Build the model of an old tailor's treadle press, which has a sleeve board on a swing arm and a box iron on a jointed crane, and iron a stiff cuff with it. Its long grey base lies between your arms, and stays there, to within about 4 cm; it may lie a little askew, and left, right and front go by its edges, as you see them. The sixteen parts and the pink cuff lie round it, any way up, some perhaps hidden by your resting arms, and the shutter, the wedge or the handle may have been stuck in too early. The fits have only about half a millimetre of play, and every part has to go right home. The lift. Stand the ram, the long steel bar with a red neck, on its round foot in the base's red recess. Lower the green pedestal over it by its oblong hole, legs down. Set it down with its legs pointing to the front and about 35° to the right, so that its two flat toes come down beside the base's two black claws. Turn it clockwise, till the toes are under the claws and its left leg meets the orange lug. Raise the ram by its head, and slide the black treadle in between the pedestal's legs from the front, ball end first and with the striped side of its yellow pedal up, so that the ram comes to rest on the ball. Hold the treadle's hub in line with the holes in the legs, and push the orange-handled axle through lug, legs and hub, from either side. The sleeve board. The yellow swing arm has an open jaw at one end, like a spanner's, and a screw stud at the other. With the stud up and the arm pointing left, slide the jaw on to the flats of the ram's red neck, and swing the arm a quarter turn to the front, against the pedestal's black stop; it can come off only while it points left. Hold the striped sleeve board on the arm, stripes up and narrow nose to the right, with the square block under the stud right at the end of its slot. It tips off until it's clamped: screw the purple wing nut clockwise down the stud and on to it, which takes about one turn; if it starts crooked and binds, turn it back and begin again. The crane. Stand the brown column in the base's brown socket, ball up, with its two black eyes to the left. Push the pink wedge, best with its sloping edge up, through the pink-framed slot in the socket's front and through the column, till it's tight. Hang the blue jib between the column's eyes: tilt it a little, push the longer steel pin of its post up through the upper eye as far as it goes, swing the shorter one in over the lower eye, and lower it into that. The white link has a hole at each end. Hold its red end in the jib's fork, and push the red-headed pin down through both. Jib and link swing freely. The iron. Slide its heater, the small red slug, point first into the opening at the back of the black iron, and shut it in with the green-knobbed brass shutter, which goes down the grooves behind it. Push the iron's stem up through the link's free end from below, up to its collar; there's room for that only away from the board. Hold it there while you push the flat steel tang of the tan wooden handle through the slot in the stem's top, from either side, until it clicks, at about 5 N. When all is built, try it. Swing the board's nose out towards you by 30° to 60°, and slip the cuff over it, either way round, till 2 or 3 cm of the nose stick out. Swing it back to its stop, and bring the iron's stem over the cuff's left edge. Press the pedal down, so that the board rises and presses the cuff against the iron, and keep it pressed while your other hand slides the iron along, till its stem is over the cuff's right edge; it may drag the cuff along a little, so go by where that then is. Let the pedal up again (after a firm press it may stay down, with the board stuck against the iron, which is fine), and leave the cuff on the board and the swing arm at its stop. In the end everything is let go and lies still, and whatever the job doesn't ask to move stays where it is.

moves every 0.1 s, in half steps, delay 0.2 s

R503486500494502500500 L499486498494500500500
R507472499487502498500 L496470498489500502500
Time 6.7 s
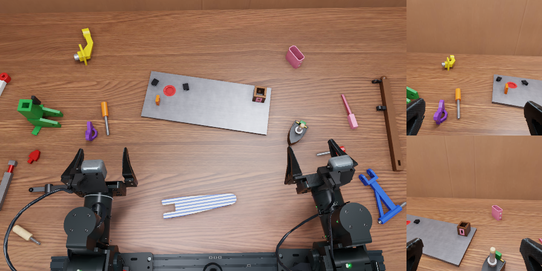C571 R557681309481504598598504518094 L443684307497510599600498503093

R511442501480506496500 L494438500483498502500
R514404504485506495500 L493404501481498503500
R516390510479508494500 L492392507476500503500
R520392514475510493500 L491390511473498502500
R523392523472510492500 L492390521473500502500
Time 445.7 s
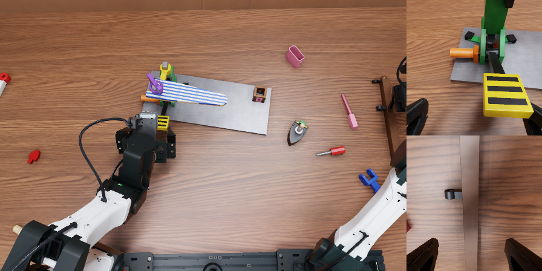C571 R631710342500600501600500498065 L466708330505554584600501494087

L493482514504506499500
L492482512504504499500
L494482511504504499500
L492480509506504500500
L495480510506504500500
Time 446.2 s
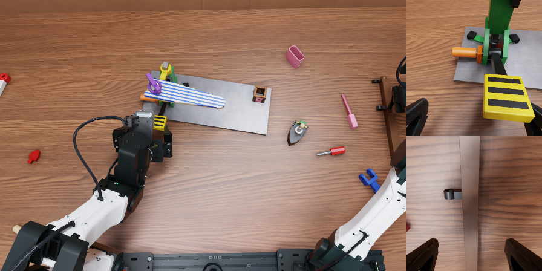C571 R631711341500600500600500498065 L464708331506555583600500493087

L499480508506504500500
R500496503 L501482507506504500500
R501496504 L502482506506504500500
R500496503 L502482506504504499500
R503496503 L502482506504502499500
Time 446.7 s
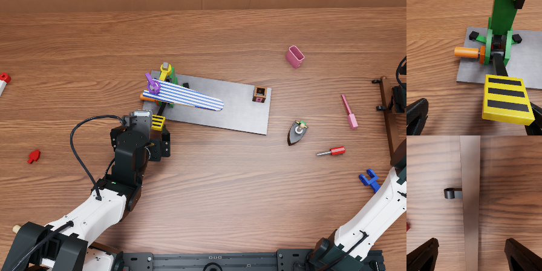C571 R631711341500600500600500498065 L463708331506555583600500492087

R501496504 L504482507507502499500
R501496504 L504482507506502500500
R501496504 L502482506
R501496504 L501486504
R501496504 L501486504
R501496502 L501486504
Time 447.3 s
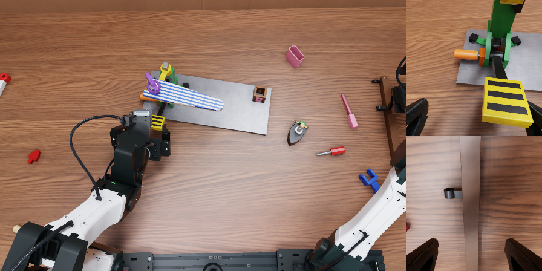C571 R631711341500600500600500498065 L463708331507554584600500492087

L501486504
L501486504
L501486504
L501488504
L502492506
L502492506
L504492505
L502492506
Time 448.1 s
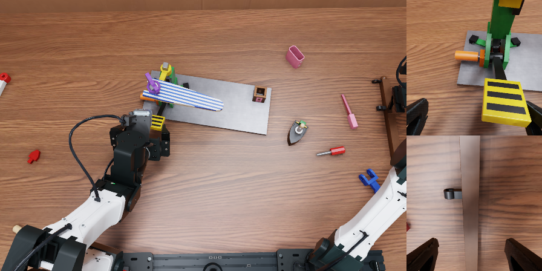C571 R631711341500600500600500498065 L463707331507554584600501492087

L502492506
L504492505
L502492506
L502492506
L504492505
R500480500500500500460 L509492495
R503462500500502500460 L512492484504500499500
R507446508503502497460 L510486472
R509446511505500496475 L510488462
R507468508502500499492 L505492472
R505476506 L502488472
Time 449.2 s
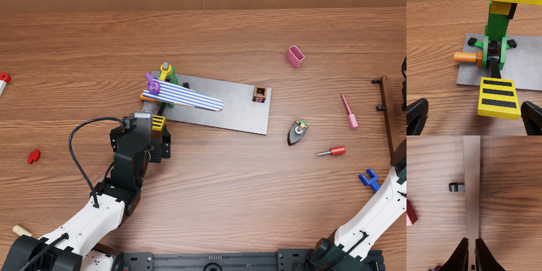C571 R630703341500600500600500497000 L464704328507552585600502491087

R504480505 L501488462
R504492505 L502488466
R505502506 L503488476
R505510503 L503498479
R504512502 L501502477
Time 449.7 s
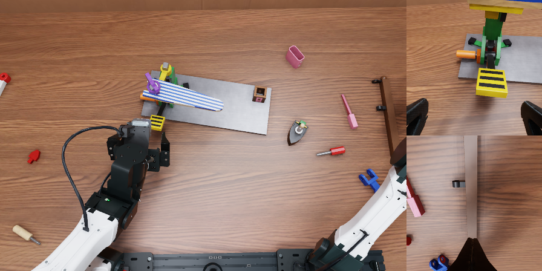C571 R631697342500600501600500497000 L463700323506551586600502492087

R504512502 L504502483
R504512502 L504506489
R504512502 L503510492
R504512502 L503512492
R503508503 L503512492
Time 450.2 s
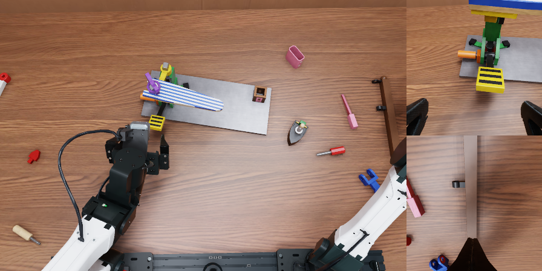C571 R631697342500600501600500497000 L463698321506551586600501492087

R503504503 L505512493
L505512493
L505512493
L505512493
L505512493
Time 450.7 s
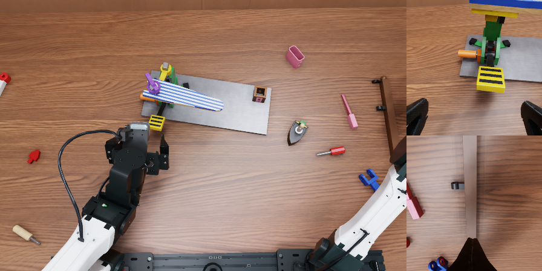C571 R631699342500600500600500497000 L463698321506551586600501492087

L503510495
L502506496
L500504497
hold
hold
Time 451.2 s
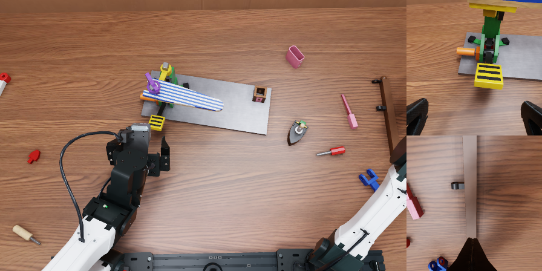C571 R631699342500600500600500497000 L463699320506551586600501492087

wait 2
R484498509503498500500 L497492505503504500460
R467496521507494502500 L494484511506508500460
R443496532514488504500 L492478518504518502460
R421494543519482507500 L493472525504526502460
R424480535518484508500 L503470524504528502464
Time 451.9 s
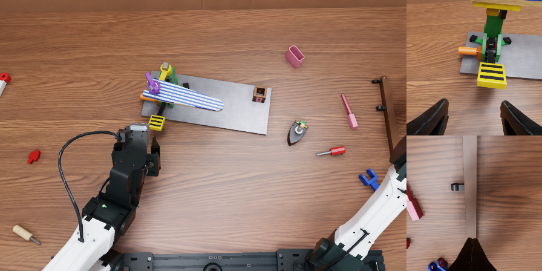C571 R630701344500600501600500499000 L461700321506552585600501492036

R423466536524484509500 L509464529506534500484
R421468540526482509500 L510460536506540500500
R412472540528480510500 L507460539506542500500
R400474540527476513500 L512462538506546500500
R395476538526476514500 L512462538508548501500
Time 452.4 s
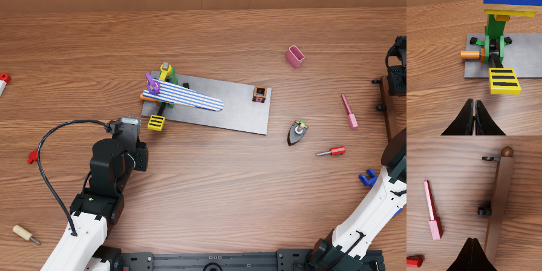C571 R617702352497599512600502510000 L458698325517554582598501479000

R396474536527474516500 L510462539508548501500
R396474533527474516500 L509464537508550501500
R393476530526474517500 L507466539510550499500
R392474528526472517500 L506466540513548499500
R389476522526472517500 L505470539513548499500
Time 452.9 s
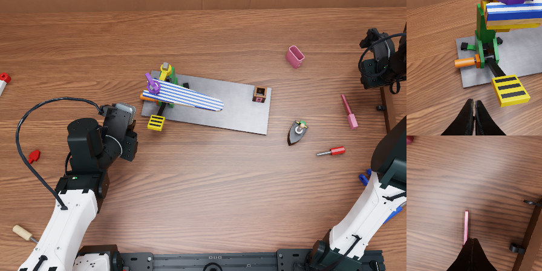C571 R600703361488596525597506525000 L456698331535557575591500458000

R390476520526472517500 L502472538513548499500
R391474515523472517500 L499472538514548501500
R390474511523472517500 L497476540516546500500
R389476510523470520500 L496478541518546500500
R391476506523470520500 L493482541517546498500
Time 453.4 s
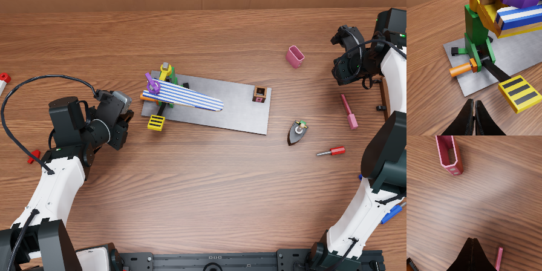C571 R582704368476590535591508541000 L454699337551559563579498438000

R389478501523470520500 L492486539517544498500
R388476497521470518500 L490486543520544498500
R390476496520470520500 L489488542520544498500
R390476493520468520500 L487492543521542497500
R390476487521468521500 L484496546524542497500
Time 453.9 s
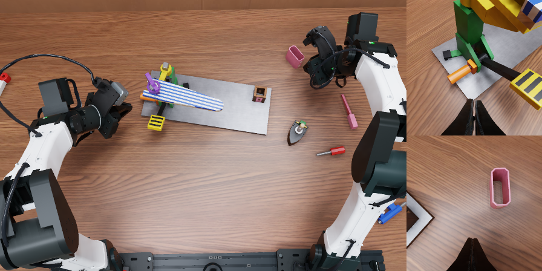C571 R566706371463584540583510555000 L453702341564560548564494423000

R392478483520468520500 L484500546524540497500
R391478479518468521500 L481504546524538497500
R392476477518468521500 L483506544523536496500
R394478473518468521500 L480508544523534496500
R393480469516468521500 L482508543523532496500
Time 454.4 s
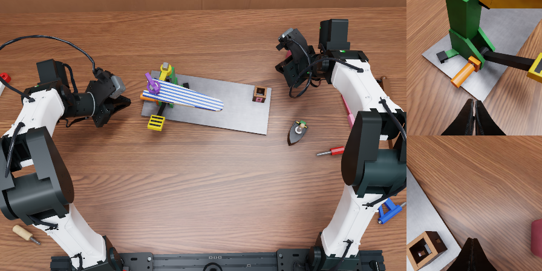C571 R545708372448574542570509571000 L450708348574560529542493409000

R395484465516466521500 L482508540524528495500
R396488463516466521500 L483508539523526493500
R399494458513466521500 L484506533520518493500
R400502452510466521500 L485504532520512493500
R401508451507466520500 L487500527517508493500
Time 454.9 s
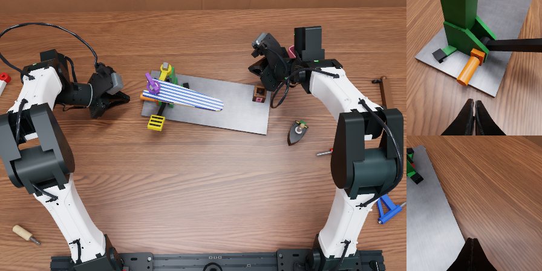C571 R527707371434563540555505583000 L449713352579560517524495403000

R403518444506466519500 L487500525513506494500
R405526440504464520500 L487500522512506492500
R409530439502466517500 L487502522509504492500
R418528439502466517500 L489500521510502494500
R429524443500470516500 L489496518510500494500
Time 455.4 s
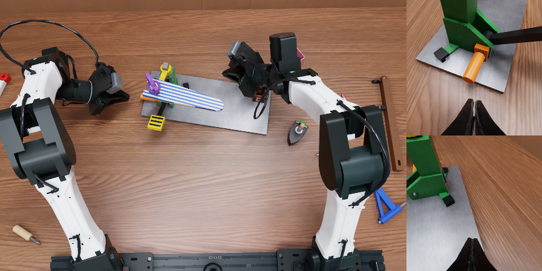C571 R509708366421552532538501593000 L448714354579559514519498402000

R440522446499472514500 L489492515509500492500
R452520451499478511500 L489492515509498492500
R460518455498482510500 L490494516509498492500
R465516457497484508500 L490494516508498493500
R470518460495486507500 L489494515508498493500
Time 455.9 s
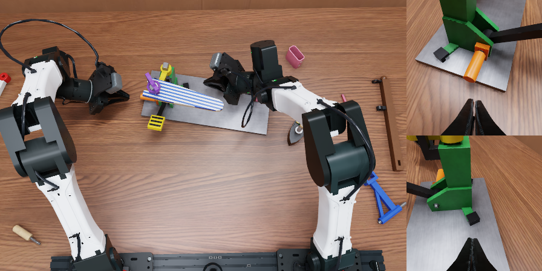C571 R498710361414546524526499597000 L448715354580559513517498402000

R473518460495486507500 L490494516508498493500
R478518463494488505500 L489496515506498492500
R480516465494488505500 L489496515506498492500
R477516464497488505500 L489496515508496493500
R474516464497488505500 L489494515508496493500
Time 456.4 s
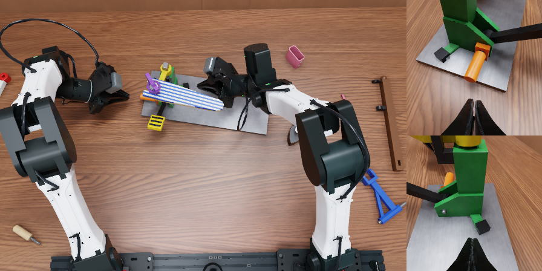C571 R495711359413544521522498598000 L448715354580559513517498401000

R477516464494488505500 L491494514506496492500
R484516466493490504500 L491494514506496492500
R489512470494492505500 L491494514506496492500
R492508473495492504500 L491494514506496492500
R492510470493492504500 L491494514506496492500
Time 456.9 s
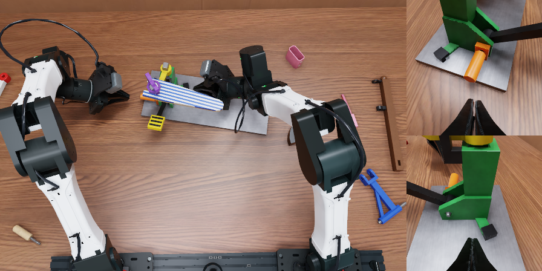C571 R493712359412543519520497598000 L448715354580559513517498401000

R492510470493492504500 L491494514508496493500
R492510470493492504500 L489494515508496493500
R493512471493492504500 L492494512506498492500
R493512471494494502500 L495494512506498492500
R493512471494494502500 L495494512506498492500
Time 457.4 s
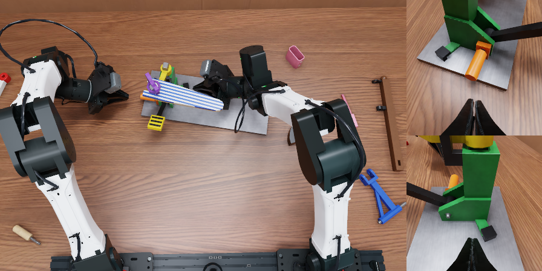C571 R492712358411542519519497598000 L447715354580559513518499402000

R493512471494494502500 L495494512508498493500
R492510473494494502500 L495494512508498493500
R493508474494494502500 L495494512505498493500
R493510474494494502500 L495494510505498493500
R493508474494494502500 L495494512508498493500
R493508474494494502500 L495494512506498495500
R493508474494494502500 L495494510505498493500
R493508474494494502500 L495494510505498493500
R493508474494494502500 L495494512506498495500
R493506477495494504500 L495494512506498495500
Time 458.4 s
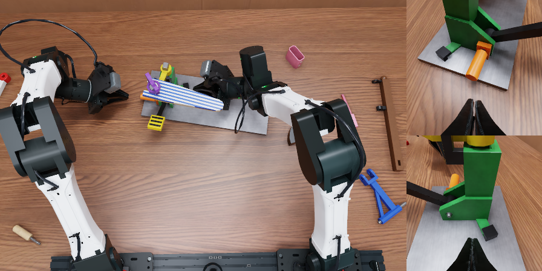C571 R492712358411543518519498598000 L447715354580559514518499402000

R494500484497496503500 L495494512506498495500
R495496491 L495494512505498493500
R498496494 L495494512505498493500
R499496496 L495496510506498495500
R499496496 L497496508506498495500
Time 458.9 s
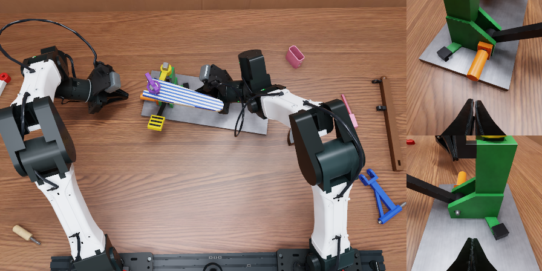C571 R492714355411543516517500598000 L447715355580558514518499402000

R499496496 L497496505503498495500
R499496496 L498496504503498495500
R490500498 L507504505
R481506503 L517512504502500496500
R474510504 L524516503
R470514508 L530518503496500493500
R469508514 L534518502496500493500
